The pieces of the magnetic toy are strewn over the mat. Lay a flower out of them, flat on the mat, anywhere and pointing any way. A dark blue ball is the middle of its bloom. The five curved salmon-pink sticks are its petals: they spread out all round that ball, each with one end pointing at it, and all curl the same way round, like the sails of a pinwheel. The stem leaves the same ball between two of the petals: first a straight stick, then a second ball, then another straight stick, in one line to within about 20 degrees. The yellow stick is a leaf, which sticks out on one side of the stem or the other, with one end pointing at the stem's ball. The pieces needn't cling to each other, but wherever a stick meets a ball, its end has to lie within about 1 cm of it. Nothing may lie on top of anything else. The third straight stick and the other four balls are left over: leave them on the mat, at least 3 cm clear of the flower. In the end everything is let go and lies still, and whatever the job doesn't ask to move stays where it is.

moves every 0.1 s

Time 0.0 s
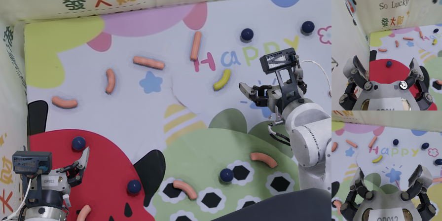C571 R553725350475555579596502529126e582722230 L438716309501526596600502498126e438692169

R500503493497497499492
R501506485493493498492
R503507479490490496486
R504508476488488494490
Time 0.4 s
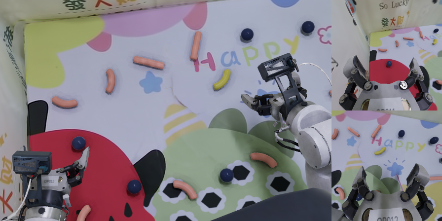C571 R553728343468566568591503540114e586721231 L438716309501526596600502498126e438692169

R504508477488488493486
R504508477489488493491e538489511
R504509477489487493486e545485511
R505512475488487491490
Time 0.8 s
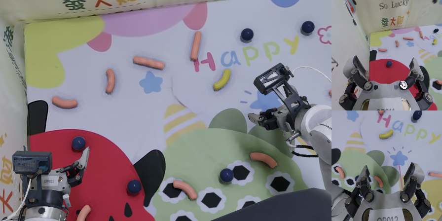C571 R554732332464579549583503556097e600716236 L438716309501526596600502498126e438692169

R504514476489487491486
R503514475489487490491e555465517
R505516475489487489487e553460521
R505516475490486488491
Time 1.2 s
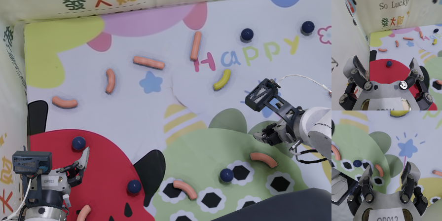C571 R555738322468590529571502571082e618704243 L438716309501526596600502498126e438692169

R504516476490487489486
R503514479492489490490e523470520
R504511485495492492494e516477515
R503509487495492493491
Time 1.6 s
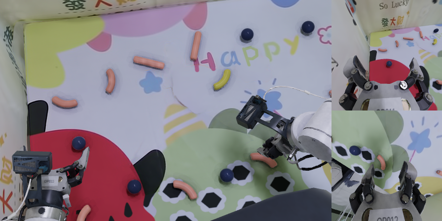C571 R556743314477596516560501580069e626694251 L438716309501526596600502498126e438692169

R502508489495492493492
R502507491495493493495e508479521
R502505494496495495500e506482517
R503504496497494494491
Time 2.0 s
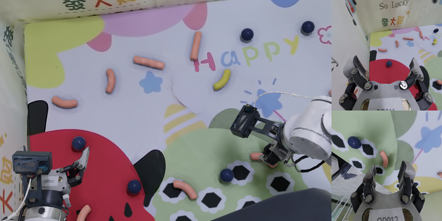C571 R557746310484598508552502585061e628687258 L438716309501526596600502498126e438692169

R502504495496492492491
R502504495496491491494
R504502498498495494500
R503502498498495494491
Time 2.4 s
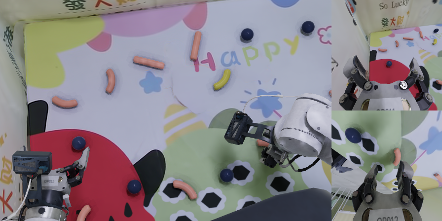C571 R557747308492600502543502590053e628681266 L438716309501526596600502498126e438692169

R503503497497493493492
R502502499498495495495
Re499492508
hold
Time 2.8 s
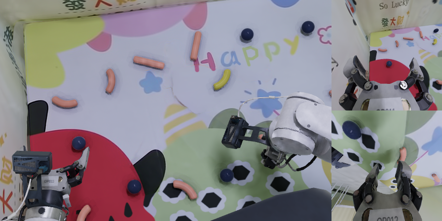C571 R557748307498600499538502592047e627676272 L438716309501526596600502498126e438692169

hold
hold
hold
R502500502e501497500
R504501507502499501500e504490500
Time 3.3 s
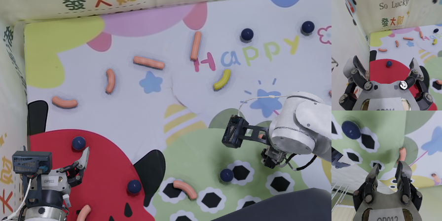C571 R557748308497600500538501592047e628675272 L438716309501526596600502498126e438692169

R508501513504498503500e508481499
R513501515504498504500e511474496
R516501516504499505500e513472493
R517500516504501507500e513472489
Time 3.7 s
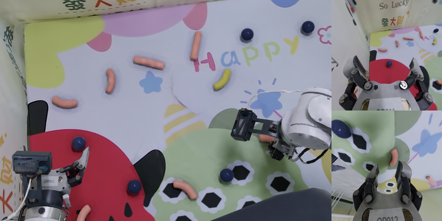C571 R561748314488599505536499593047e632666270 L438716309501526596600502498126e438692169

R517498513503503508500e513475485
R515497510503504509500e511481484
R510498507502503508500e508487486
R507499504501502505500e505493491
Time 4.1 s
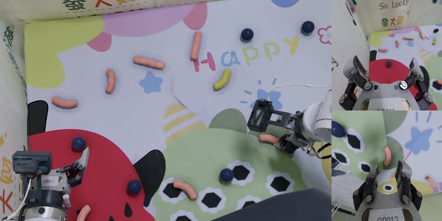C571 R565748317477597509540501592047e636659265 L438716309501526596600502498126e438692169

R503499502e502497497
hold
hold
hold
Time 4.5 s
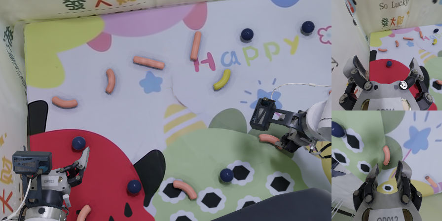C571 R566747318476597509540501591047e636658264 L438716309501526596600502498126e438692169

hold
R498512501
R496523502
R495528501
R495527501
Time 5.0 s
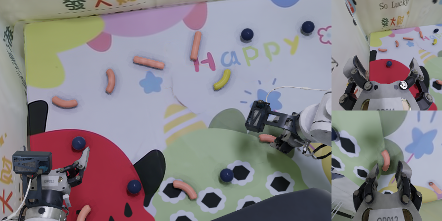C571 R564755319475596510541501591047e634660268 L438716309501526596600502498126e438692169

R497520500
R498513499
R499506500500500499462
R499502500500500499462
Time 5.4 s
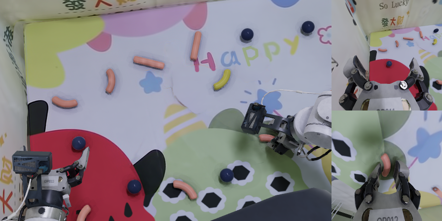C571 R563760319476597510541501591026e633661270 L438716309501526596600502498126e438692169

R500501500500500500474
R499501500500500500492
R500501499500500500492
R500501499500500500492
R500488499
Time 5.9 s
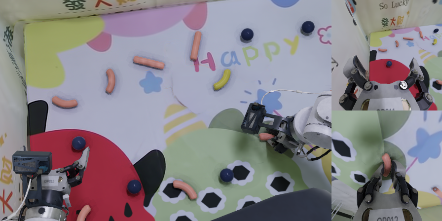C571 R563759319476597509541501591017e633661270 L438716309501526596600502498126e438692169

R500475500
R488463498501506500490
R478459494501512500490
R482473495501506501490
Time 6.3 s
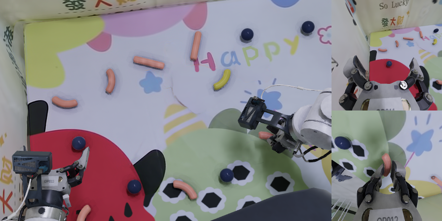C571 R559747317478597511550501587017e634659269 L438716309501526596600502498126e438692169

R493489500
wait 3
R498499501500500501490e500500500
R491498500499501503490e499500502
R482497499499501506490e497500506
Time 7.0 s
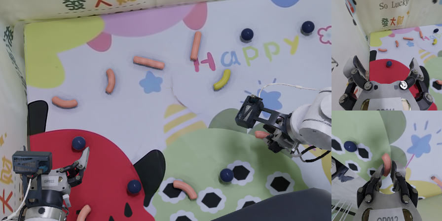C571 R556745316475596511551503586017e634658269 L438716309501526596600502498126e438692169

R473496499498501508490e495500510
R466495497497502509490e492500514
R459493498497502511490e490499517
R453490496496503512490e488499519
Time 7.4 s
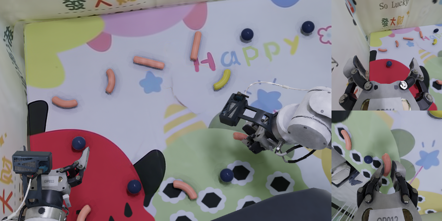C571 R541742314461592507552516584017e630658275 L438716309501526596600502498126e438692169

R450488496495504513490e486499521
R447486495495504514490e484499522
R446485495494506513490e481498524
R445485494493507512490e478497525
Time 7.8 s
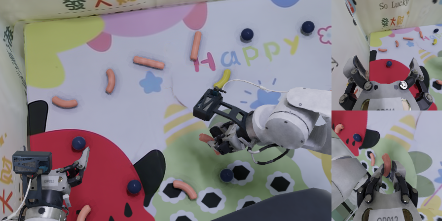C571 R518736311444583503554534577017e623657283 L438716309501526596600502498126e438692169

R445484494493507512490e476497525
R447485494492508511490e474496525
R450487493492509509490e472496524
R453489493492510506490e470495524
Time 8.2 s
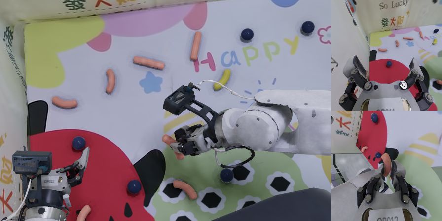C571 R497730308432573502558552563017e612656293 L438716309501526596600502498126e438692169

R456492492492511504490e467494523
R459495492493511502490e466494521
R464500490493510500490e464494519
R469504489494510498490e463493517
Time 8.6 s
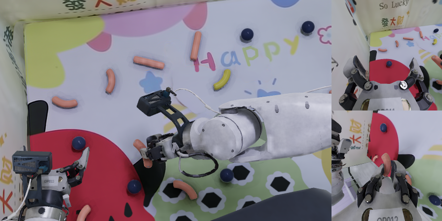C571 R481728304431572505566560546017e598654301 L438716309501526596600502498126e438692169

R475508488495510495490e462492515
R480511486496509492490e461492513
R485513485497508490490e461493510
R489514484498507489490e461493508
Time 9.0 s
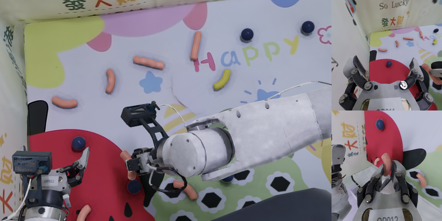C571 R474733298442581509579553532017e582651305 L438716309501526596600502498126e438692169

R494515483499506488490e462492505
R499516482501505487490e462492503
R503516482502504487490e464493501
R505514482502502486490e466493499
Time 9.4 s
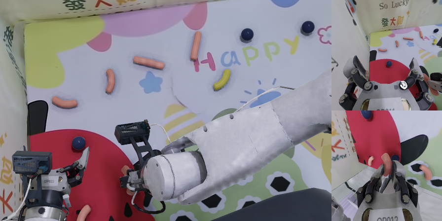C571 R475740290459590514589537525017e568648306 L438716309501526596600502498126e438692169

R508512484503501486490e467494498
R508510485504500487490e469494497
R510509485504499487490e472495496
R510507487504499489490e475495495
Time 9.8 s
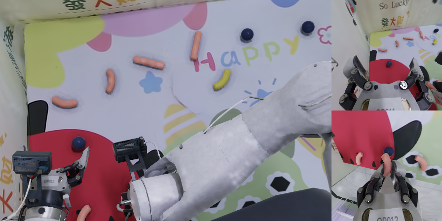C571 R479744284477595519595518526017e556646305 L438716309501526596600502498126e438692169

R510506489503498490490e478495495
R510505491503498490490e480496495
R508503493503498492490e483497495
R506502494503498494490e487498496
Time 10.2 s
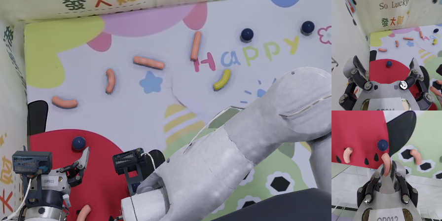C571 R483745280488597522596505529017e548644303 L438716309501526596600502498126e438692169

R504501497502499496490e490499497
R502501498e494499498
Re497500499
hold
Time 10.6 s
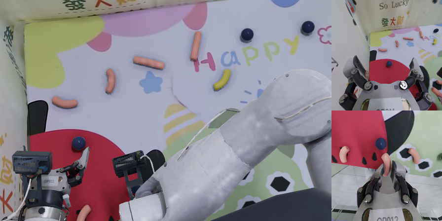C571 R484746279491597523596502529017e546644302 L438716309501526596600502498126e438692169

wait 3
R502515497501500499490
R504529494
R503530495e484506494
R499525500e484499494
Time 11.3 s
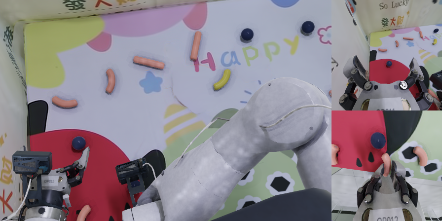C571 R485755277491597523596502529017e542647300 L438716309501526596600502498126e438692169

R498516506
R499511505
R499507501
R499505500
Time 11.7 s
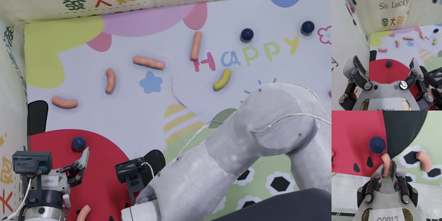C571 R484759279492597524596501530017e540648299 L438716309501526596600502498126e438692169

R499503500500499500514e495495498
R499501500500499500512e496494498
R500500501500500500509
hold
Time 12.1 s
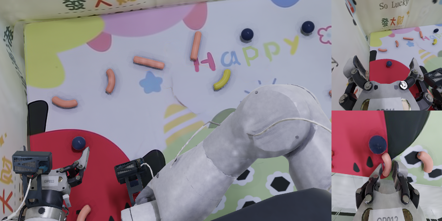C571 R484760279491597524595501530027e539647299 L438716309501526596600502498126e438692169

hold
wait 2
R500483501
R500467501
R509459505500493501518
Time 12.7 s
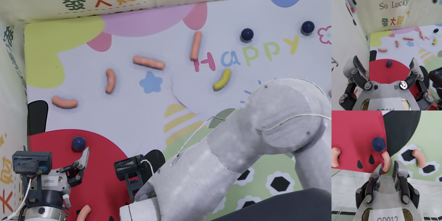C571 R485752279491597524595501532031e541642299 L438716309501526596600502498126e438692169

R520458509500487501518e527450500
R517475506500492500511e515463497
R506491504
R502500500
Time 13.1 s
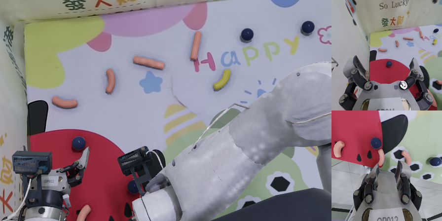C571 R489743282489597523592501540045e547631299 L438716309501526596600502498126e438692169

R501500499
hold
R501501501501499501500e498497498
R501503506503495502500e496490495
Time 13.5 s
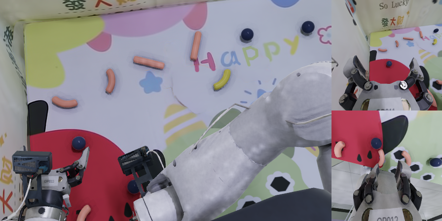C571 R489743282487596523591503541045e547629299 L438716309501526596600502498126e438692169

R505506511505489503500e493481491
R511508513505484504500e491473486
R521508513504480502500e490469482
R532507511503478498500e490468479
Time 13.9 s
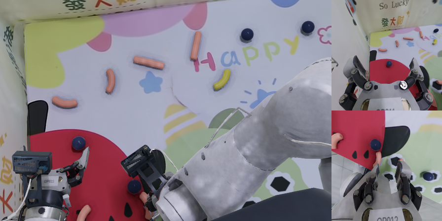C571 R492746286474594523577506563045e544619293 L438716309501526596600502498126e438692169

R540506507501478495500e490470477
R545504504499480493500e491474478
R542501503498485492500e494479482
R530500503499491494500e496487488
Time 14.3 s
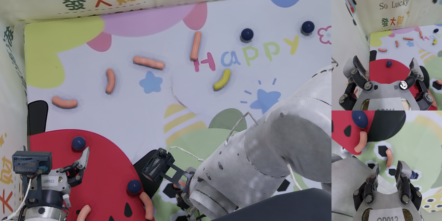C571 R507747287477596514558502581045e541610286 L438716309501526596600502498126e438692169

R513499502500497497500e498495495
R504500500
hold
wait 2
R498512501
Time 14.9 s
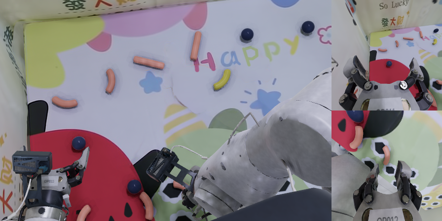C571 R509748287478597514557501582045e541610286 L438716309501526596600502498126e438692169

R496523503
R495527504e504532523
R495526504e511533526
R496520501
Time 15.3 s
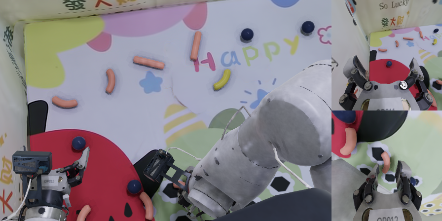C571 R507758289479597514557501582045e541620292 L438716309501526596600502498126e438692169

R498513500
R499506502500500500463e509510509
R499502501500500500463e510506507
R499500499499501501476
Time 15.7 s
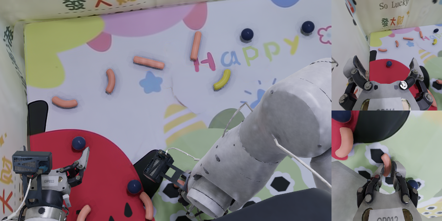C571 R507760289479597514557501582017e543624295 L438716309501526596600502498126e438692169

R499500499500500501492
R500500500500500500492
R500501499500500500492
R500487500
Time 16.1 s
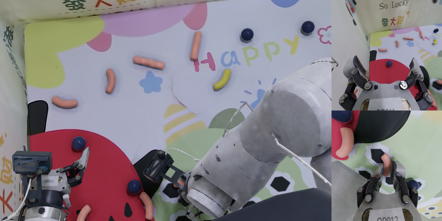C571 R507759289478597514557501582017e544623295 L438716309501526596600502498126e438692169

R500474500
R488464504500494500490e519473493
R477461505500488500490e517473491
R481475506501492502490
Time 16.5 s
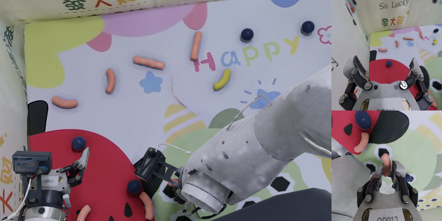C571 R503747289478597511549501587017e549614292 L438716309501526596600502498126e438692169

R491490505
R499499501
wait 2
R491499502500496500490
R482500504500491500490
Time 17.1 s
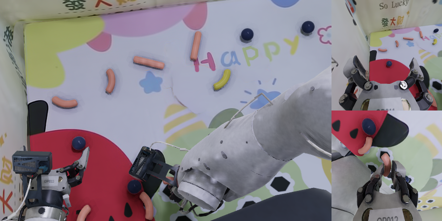C571 R499746290477597510544502590017e548614292 L438716309501526596600502498126e438692169

R476503506501487500490
R476507506501486500490e494516507
R482517504500488500490e498525514
R487525502499491501490
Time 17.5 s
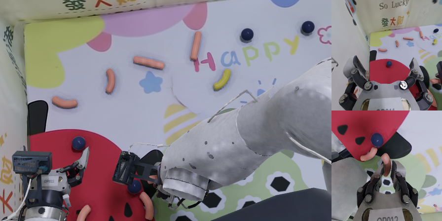C571 R491750292475597506526501596017e545619294 L438716309501526596600502498126e438692169

R493526499499495500490
R495523499
R496517499e506525512
R497513499e511523513
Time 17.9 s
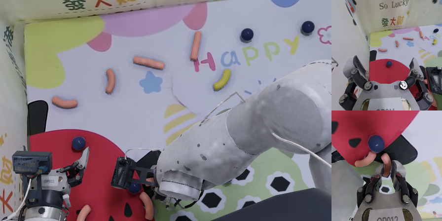C571 R489758292475597505523500597017e543628297 L438716309501526596600502498126e438692169

R497508497
R498504498
R499502501500500500514
R499501501500500500512e505505504
